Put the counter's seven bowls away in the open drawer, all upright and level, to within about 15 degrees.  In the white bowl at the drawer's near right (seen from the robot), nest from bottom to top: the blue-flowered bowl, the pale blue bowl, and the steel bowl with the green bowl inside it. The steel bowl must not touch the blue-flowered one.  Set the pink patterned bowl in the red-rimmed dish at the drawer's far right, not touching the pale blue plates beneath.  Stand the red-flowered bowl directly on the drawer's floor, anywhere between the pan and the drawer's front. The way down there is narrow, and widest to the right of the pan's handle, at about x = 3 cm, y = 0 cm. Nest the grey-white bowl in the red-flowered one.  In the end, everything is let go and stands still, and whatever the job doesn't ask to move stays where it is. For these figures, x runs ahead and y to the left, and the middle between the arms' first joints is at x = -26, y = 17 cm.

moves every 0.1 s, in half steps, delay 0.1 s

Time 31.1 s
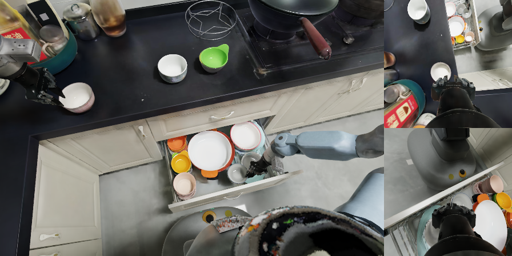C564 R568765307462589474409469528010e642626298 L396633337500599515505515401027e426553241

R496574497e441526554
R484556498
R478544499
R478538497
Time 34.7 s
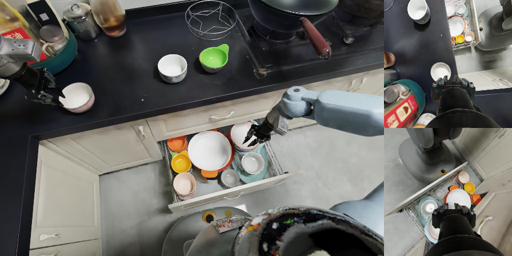C564 R557708334464592487414472542024e642595292 L396633337500599515505515401027e426553241

R458380587513516496505
R460380589513518496505e472464510
R462380589513518496500e470468514
R458380587512518498500
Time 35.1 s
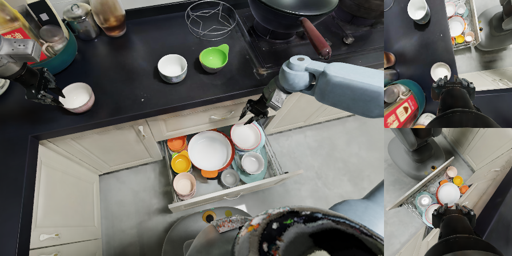C564 R549684350467594499418472550028e636585294 L396633337500599515505515401027e426553241

R458378587513518496500
R460378587513518496500
R460378589513518496500
R458372601516520498500
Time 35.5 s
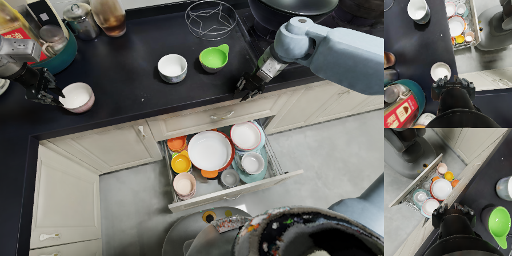C564 R542664361471595506422473557028e627577296 L396633337500599515505515401027e426553241

R500500500500500500500
R500500500500500500500
R500486512497506495500
R501496506
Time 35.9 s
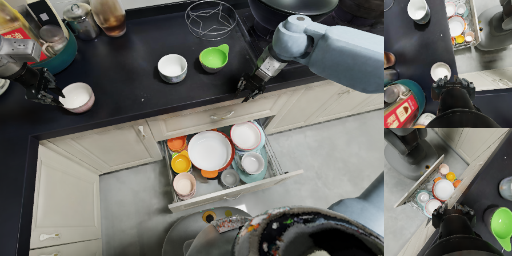C564 R543663360474597504423477559029e626575297 L396633337500599515505515401027e426553241

R504504501
hold
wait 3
R501468494502504500500
R502436486506506499500
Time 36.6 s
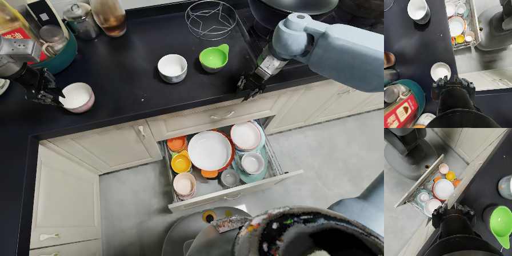C564 R543663361474597504423477560029e626575296 L396633337500599515505515401027e426553241

R500406490510506500500
R495396491510508502500
R480406537512510502500
R463418581514512500500
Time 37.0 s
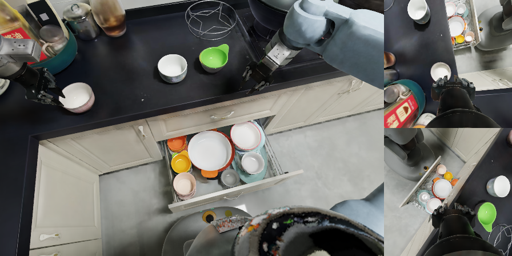C564 R543646360475596511427474563029e626570292 L396633337500599515505515401027e426553241

R455438608512512500500
R452448618512512502500
R463464598508510501500
R471470572508508501500
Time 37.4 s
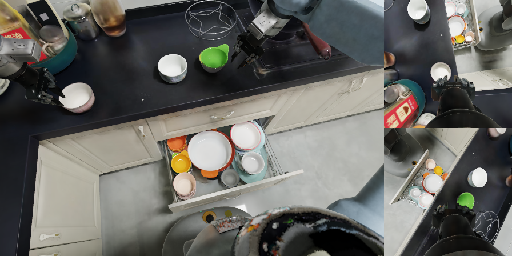C564 R534634379476595521432469566029e613565297 L396633337500599515505515401027e426553241

R486484538e464490509
R494492513e482490499
R501496504
R498494502
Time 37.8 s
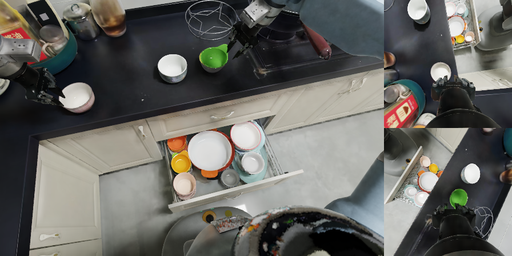C564 R532632386477594524434467567029e606564300 L396633337500599515505515401027e426553241

R496496499
R496496499
R498496500
R498496500
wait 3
R489526504
R483554507
R485570506
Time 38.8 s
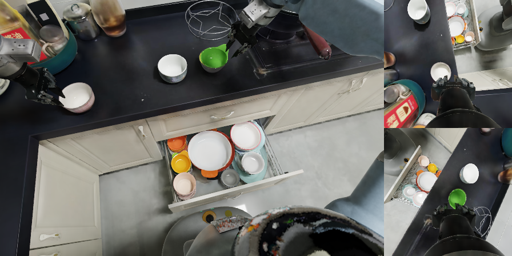C564 R530634388476594525434465567029e606564301 L396633337500599515505515401027e426553241

R489562506
R489550506
R491548507
R495530503498500500471
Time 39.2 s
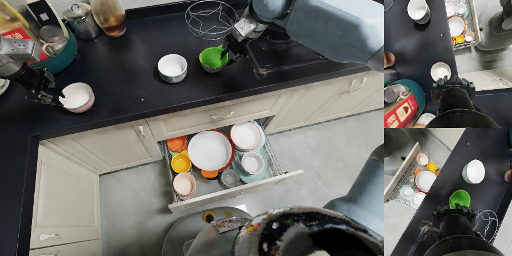C564 R528645389476594524434466567029e604567304 L396633337500599515505515401027e426553241

R500514500498500500471
R500502500500500500481
R500500500500500500495
R500500500500500500495
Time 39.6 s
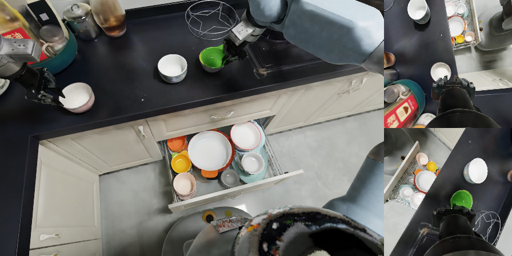C564 R527648389476594524434466567006e603568305 L396633337500599515505515401027e426553241

R500500500500500500495
R500468500
R500436500
R495416505
R497422506
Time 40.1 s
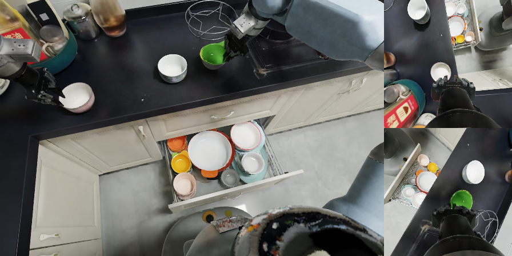C564 R528640389477595523433467567006e603567304 L396633337500599515505515401027e426553241

R499456504
R497482504
hold
hold
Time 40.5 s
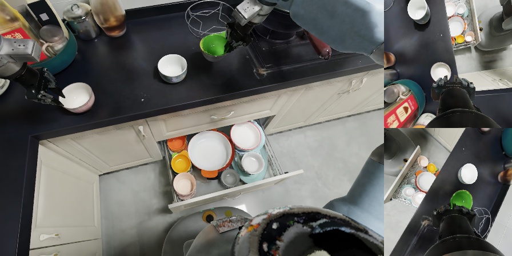C564 R527633390476594524434466567006e600564303 L396633337500599515505515401027e426553241

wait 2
R469490493498500500495
R438482484
R398472476498498498495
R385466474
R376464475498500498495
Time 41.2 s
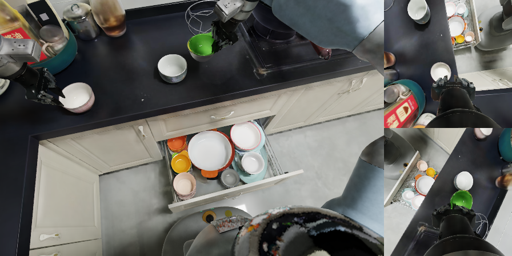C564 R513629385477595522433469567006e590563304 L396633337500599515505515401027e426553241

R384464478
R409472486500500498495
R433476490
R468488499
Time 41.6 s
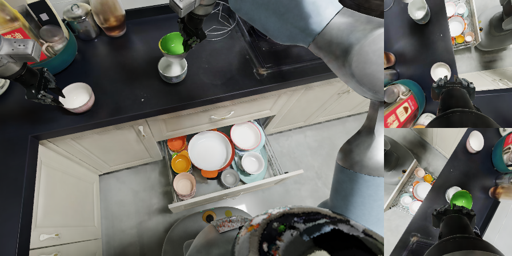C564 R491623380479596521432471567006e572562305 L396633337500599515505515401027e426553241

R491494503
R504500503
R504500503
R504500503
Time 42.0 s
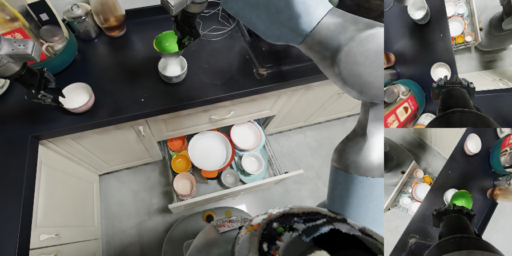C564 R488621380479595521432470567006e569562305 L396633337500599515505515401027e426553241

R504500503
R504500503
R504500503
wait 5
R500528500
R500556498
R501570494
R499564494
R499552496
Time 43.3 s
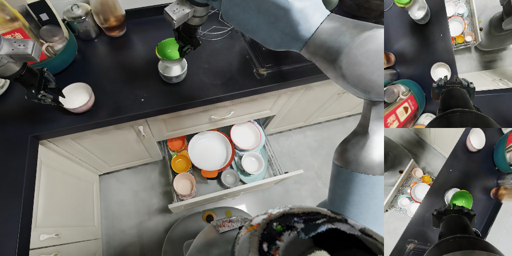C564 R488631381479595521433470567006e571564306 L396633337500599515505515401027e426553241

R501544496
R501540496
R500540498e509522518
R500526498e508518515
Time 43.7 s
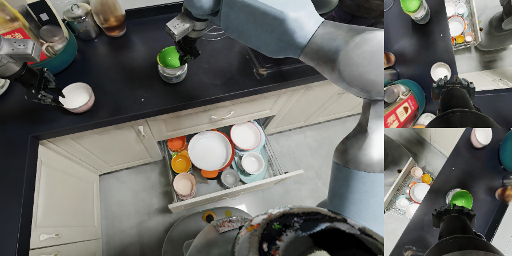C564 R488640381479595522432470567006e573565308 L396633337500599515505515401027e426553241

R495510493
R494498497500500500516
R496498497500500500516
R496498497500500500513
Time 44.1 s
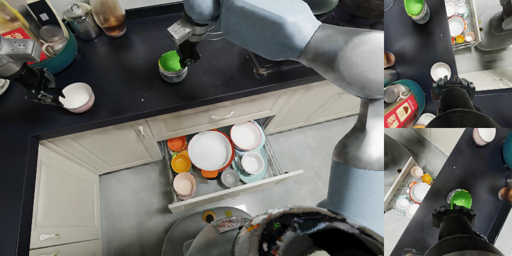C564 R489642380479596521433471568012e574567309 L396633337500599515505515401027e426553241

R496500497
R494500497
R494500497
R496500497
R497500495
R497500495
R496500497
R496500497
R497500495
R497500495
R497500495
R497500495
R495500495
R496500497
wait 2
R503472492
R510442487
